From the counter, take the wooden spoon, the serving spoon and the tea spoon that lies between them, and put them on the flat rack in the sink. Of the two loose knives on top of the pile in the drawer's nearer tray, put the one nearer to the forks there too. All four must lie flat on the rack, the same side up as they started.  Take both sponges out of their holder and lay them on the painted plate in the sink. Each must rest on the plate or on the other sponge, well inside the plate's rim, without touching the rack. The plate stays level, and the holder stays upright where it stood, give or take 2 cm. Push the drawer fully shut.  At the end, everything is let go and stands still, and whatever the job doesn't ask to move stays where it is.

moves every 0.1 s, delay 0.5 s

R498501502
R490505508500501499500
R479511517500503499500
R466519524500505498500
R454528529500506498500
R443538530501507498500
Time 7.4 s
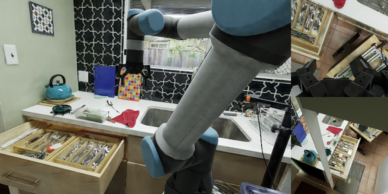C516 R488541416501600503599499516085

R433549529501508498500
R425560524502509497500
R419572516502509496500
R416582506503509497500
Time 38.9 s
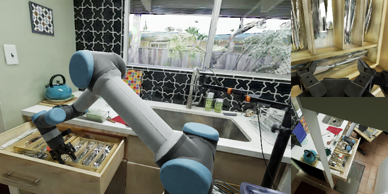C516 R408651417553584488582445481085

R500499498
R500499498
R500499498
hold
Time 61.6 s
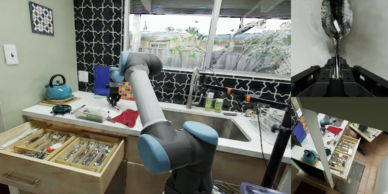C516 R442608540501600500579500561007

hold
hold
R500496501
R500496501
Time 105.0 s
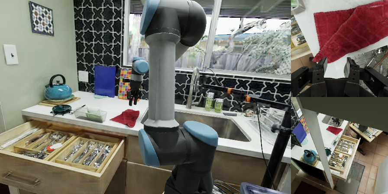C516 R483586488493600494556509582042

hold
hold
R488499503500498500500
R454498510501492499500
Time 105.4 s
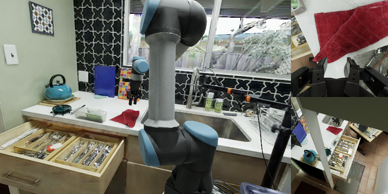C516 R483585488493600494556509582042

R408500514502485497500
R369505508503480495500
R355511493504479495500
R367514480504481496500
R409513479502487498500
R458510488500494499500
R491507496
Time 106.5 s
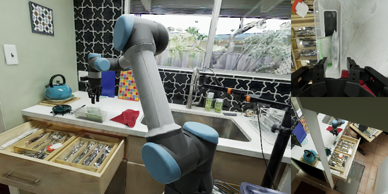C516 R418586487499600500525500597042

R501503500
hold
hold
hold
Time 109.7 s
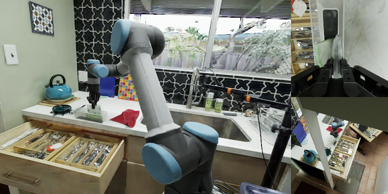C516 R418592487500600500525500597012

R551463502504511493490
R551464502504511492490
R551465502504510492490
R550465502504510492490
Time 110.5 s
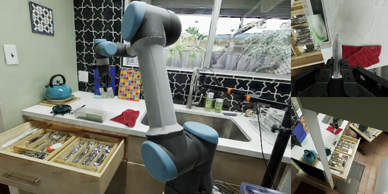C516 R443561488515599506542489590012

R502498499
R502498499
R502498499
R502498499
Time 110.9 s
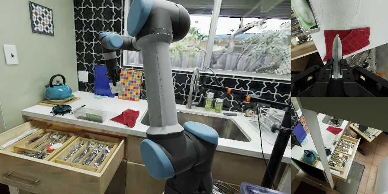C516 R456552489522597507549483586012

hold
hold
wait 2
R505504506500501499490
R518517523502505497490
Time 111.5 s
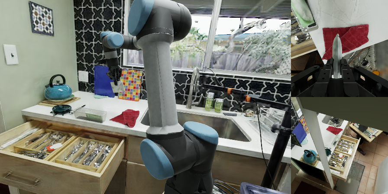C516 R456552489522597507549483585012

R540537547505511494490
R565557569508518491490
R591574582509523488490
R616588584510527485490
R581561553506518489490
R595566545507520488490
R621578541509524485490
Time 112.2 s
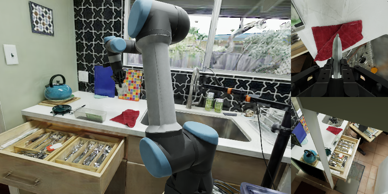C516 R469562503529595509557475578012

R607569533508521487490
R612568517507521486490
R631575502508524483490
R615566500507521485490
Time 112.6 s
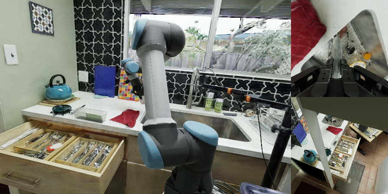C516 R502585525545589509570458558012

R610560483506520485490
R618564466506522484490
R602556469505519486490
R588548458504518486490
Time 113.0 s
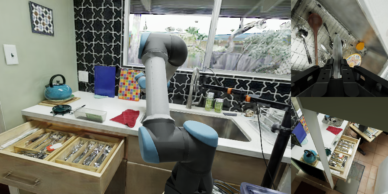C516 R550613535564577500573438528012

R586547447504518485490
R604556427505523481490
R579543432503518484490
R554532444502513488490
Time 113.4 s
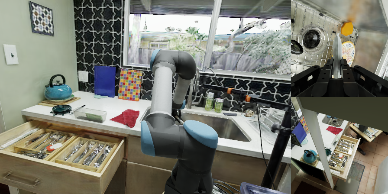C516 R592635526577563486564423504012

R531521463501508493490
R512511483501503497490
R502506495
R499505498
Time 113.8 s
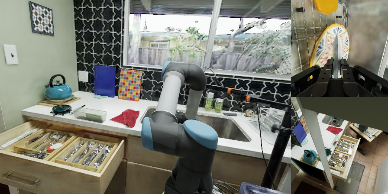C516 R623649505583548470546412487012

R499505499
R499504499
R499504499
R499503499
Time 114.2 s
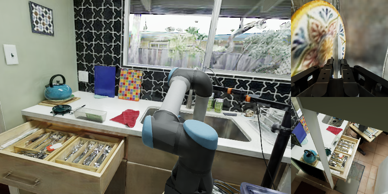C516 R631653496583543465540410483012

hold
hold
hold
hold
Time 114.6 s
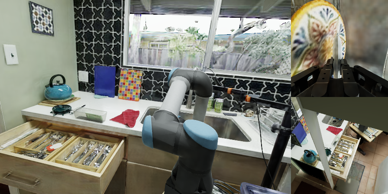C516 R631654496583543466540410483012

R503504499
R507507499
R508508498
R508507499
R505504499500501500522
R503502500500501500522
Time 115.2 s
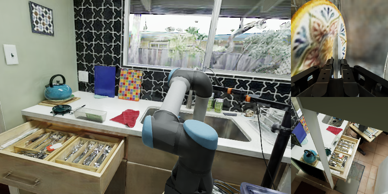C516 R631655496583543466540410483012

R501499500500500500522
R502499500500500500512
hold
hold
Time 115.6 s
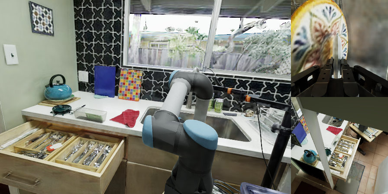C516 R633658495583543466540410483012

hold
hold
hold
hold
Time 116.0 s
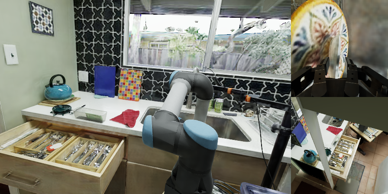C516 R634658495583543466540410483034

hold
R489492503
R479485505
R464474509
R457468510
R449464510499497502500
R448464507498494505500
R447464504496490508500
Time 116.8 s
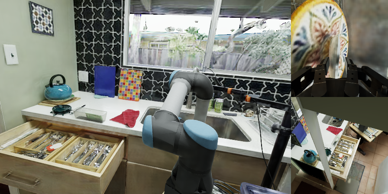C516 R630656496583543465540410483034

R448463502496489510500
R448463501495488511500
R447464501495488511500
R447464500495488510500
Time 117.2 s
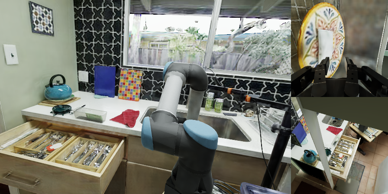C516 R616646498583544466541410485034

R447464500496488510500
R447464500496489511500
R446464500495488511500
R446464500495488511500
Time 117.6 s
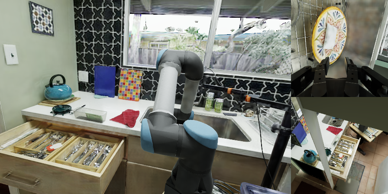C516 R598634499581552474553416497034

R447464499495488510500
R447465499495489510500
R448465499495488510500
R455470500496490509500
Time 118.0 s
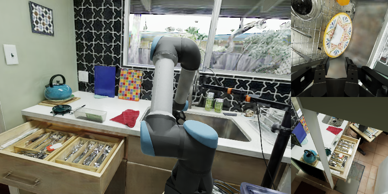C516 R579621499577562482564424510034

R463475500497492508500
R479486500499496504500
R490492500
R498497500
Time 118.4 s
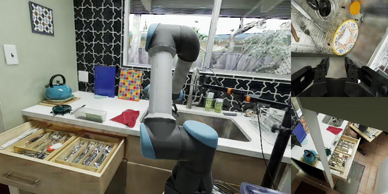C516 R560609498570570488570434525034

R498497501
R498498501
R498498501
R499498500
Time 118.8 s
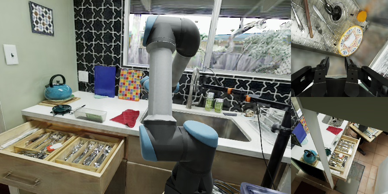C516 R549602498565575491573441534034

hold
hold
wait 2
R492501504499498502500
R469503514497494506500
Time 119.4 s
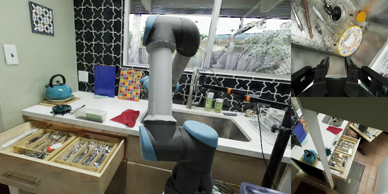C516 R549601498565575492573440534034

R436506527494488513500
R400508535491481519500
R370507534488476524500
R346504525487471526500
R397503512491481517500
R389499501490479517500
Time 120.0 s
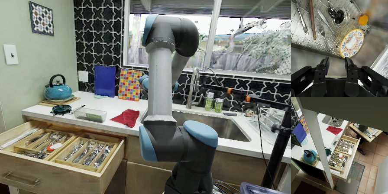C516 R542601501562578494574445538034

R370494490488476520500
R386495489490479518500
R393493478491480517500
R390488469490479517500
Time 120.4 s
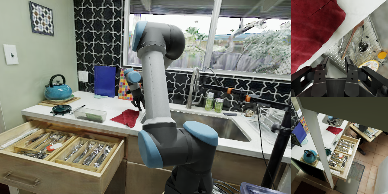C516 R496602513538593498571473565034

R364482457489474521500
R398486458491480516500
R437492470494487510500
R474499486496494504500
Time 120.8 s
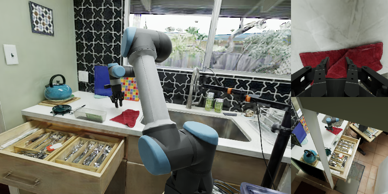C516 R455599511517598494554496584034

R495504496
R502506499
R502506499
R502506499
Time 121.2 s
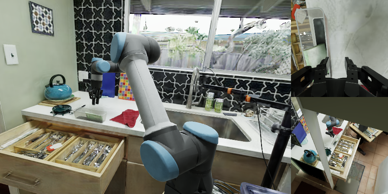C516 R411591496495599485526516595034

R501504500
R501502500
hold
hold
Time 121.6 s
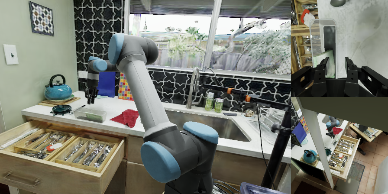C516 R410591495495599484525517595034

hold
hold
R500506501
R500512501
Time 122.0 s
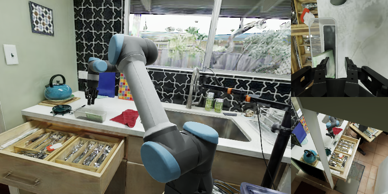C516 R410592495495598483525518595034

R500516501
R500516501
R499517501
R499517501
R499516501
R499516500
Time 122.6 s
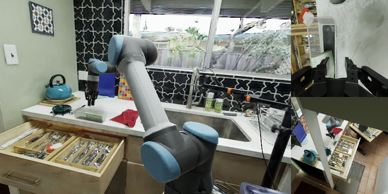C516 R410595495496598483525518595034

R499517501
R499517501
R498517501
R498512500
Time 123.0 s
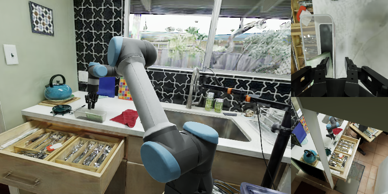C516 R410601495496598482525518595034

R498512500
R498513499
R498513499
R498510499
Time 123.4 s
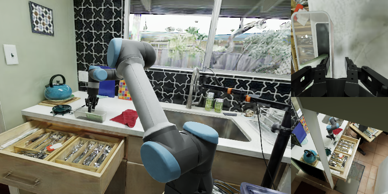C516 R410607495496598482525518595034

R497508499
R496505496
R496503493
R495501491
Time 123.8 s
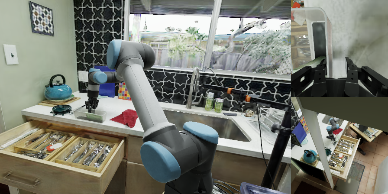C516 R410611494496598482525518595034

R495498491
R494497491
R494497491
R495494495
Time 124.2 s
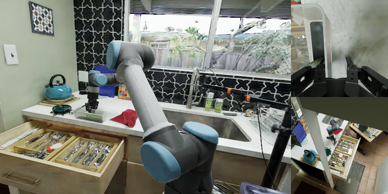C516 R410614494496598482525518595034

R496493497
R497475501
R497459504
R498443505
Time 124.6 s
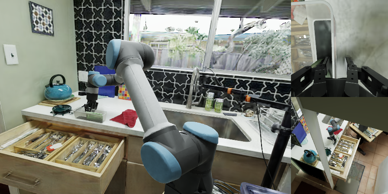C516 R410614491496598482525518595034

R499441506
R499459504
R499479503
R499493501
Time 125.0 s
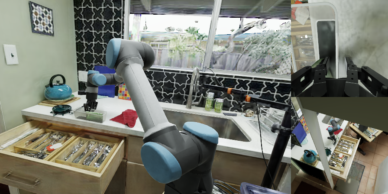C516 R410608491496598482525518595034

R499494501
R499495501
R499497501
R499498500
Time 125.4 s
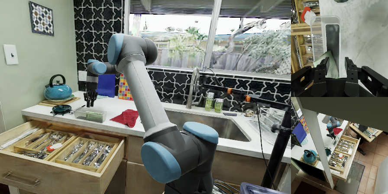C516 R410595492496598482525518595034

hold
hold
R502500498502499499500
R510499491506497499500
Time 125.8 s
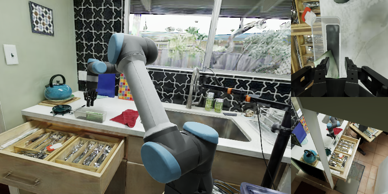C516 R409594492495598483525518595034

R521498481512494498500
R530496472515492497500
R534495469517492497500
R533496470515493497500
R524497478510496498500
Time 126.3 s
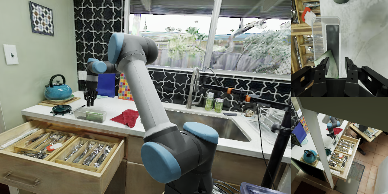C516 R410594492496599484525516596034

R511499489504498499500
R501500497
hold
hold
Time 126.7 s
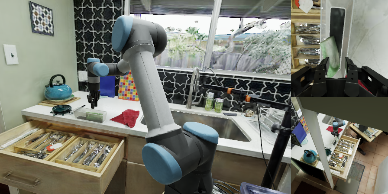C516 R421593482500600502516498599034

hold
hold
R501506500500497500500
R501511500500495500500
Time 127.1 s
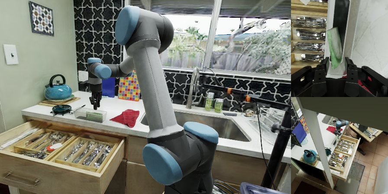C516 R425592478501600508513492599034

R501515500500496500500
R501516500
R501517500
R501517501
R502517503
R503516504
R503514504
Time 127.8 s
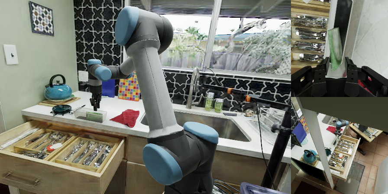C516 R425595478500600509509491599034

R502511504
R502508502
R502506502
R502504501500500499466
